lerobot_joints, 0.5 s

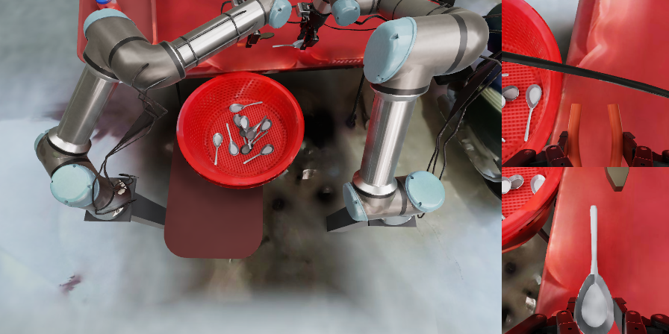R joints 98 -55 85 -119 -75 87, 646 -205 54, -5 25 -97, 98 19 0, 44. L joints 40 -36 40 -80 -83 26, 618 18 103, -6 26 -96, 97 23 0, 60. Camera -178 -25 977, 30 2 -95, 2 -100 -1
{"right_j1.pos": 98.1, "right_j2.pos": -54.8, "right_j3.pos": 84.8, "right_j4.pos": -119.3, "right_j5.pos": -74.8, "right_j6.pos": 86.9, "right_grip.pos": 51, "left_j1.pos": 39.9, "left_j2.pos": -36.1, "left_j3.pos": 40.3, "left_j4.pos": -80.3, "left_j5.pos": -83.1, "left_j6.pos": 25.8, "left_grip.pos": 69}

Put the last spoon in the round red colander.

{"right_j1.pos": 105.4, "right_j2.pos": -68.4, "right_j3.pos": 101.2, "right_j4.pos": -119.9, "right_j5.pos": -75.4, "right_j6.pos": 89.1, "right_grip.pos": 5, "left_j1.pos": 51.8, "left_j2.pos": -52.0, "left_j3.pos": 60.7, "left_j4.pos": -85.1, "left_j5.pos": -84.4, "left_j6.pos": 21.2, "left_grip.pos": 23}
